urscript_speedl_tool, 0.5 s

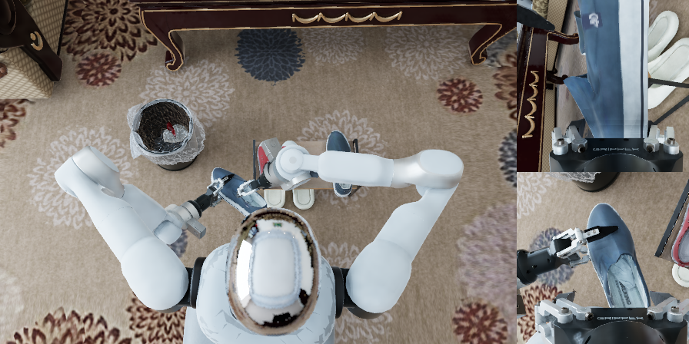R -15 1208 302, -40 91 -9, 83 40 38, 100. L -83 1310 370, 66 39 65, -16 91 -38, 70. Camera 1546, 1 96 30, 100 -1 0

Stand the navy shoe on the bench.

speedl(in_tool([0.000, 0.000, 0.000, 0.00, 0.00, 0.00]), a=5) # right
rq_move(0) # right
speedl(in_tool([0.000, 0.001, 0.001, 0.00, 0.00, 0.00]), a=5) # left
rq_move(179) # left
